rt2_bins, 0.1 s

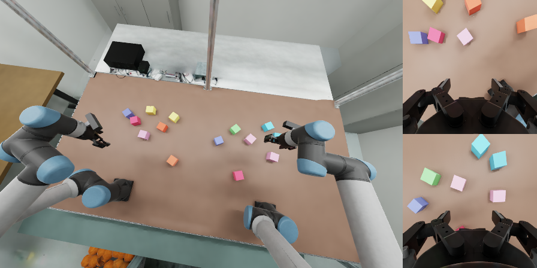R 441 -436 284, 2 -1 -100, -26 -96 0, 85. L 321 534 320, -3 3 -100, -67 -74 0, 85. Camera 250 -34 959, 27 4 -96, 15 -99 0

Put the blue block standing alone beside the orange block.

0 138 164 106 128 129 152 0 128 128 128 128 128 128 0
